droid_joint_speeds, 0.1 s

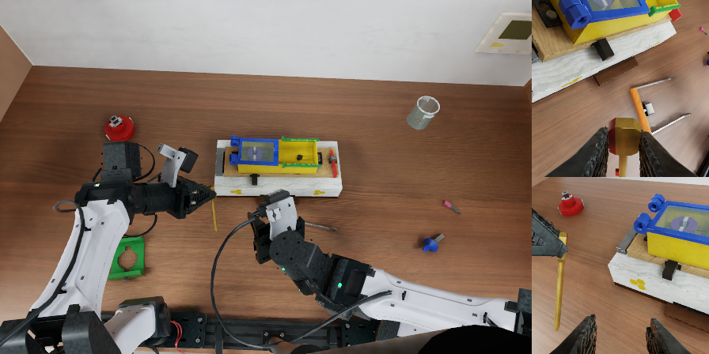R joints 67 68 31 9 29 25, 212 40 180, 75 52 -41, 50 -85 -17, 29. L joints 8 70 45 -44 51 19, 261 153 171, 35 -74 -57, -49 -66 57, 18. Camera -32 33 836, 45 0 -89, 3 -100 2

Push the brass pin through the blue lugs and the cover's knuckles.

[0.00, 0.00, 0.00, 0.00, 0.00, 0.00, 0.66, -0.28, -0.06, -0.17, 0.69, 0.10, -0.46, 0.99]
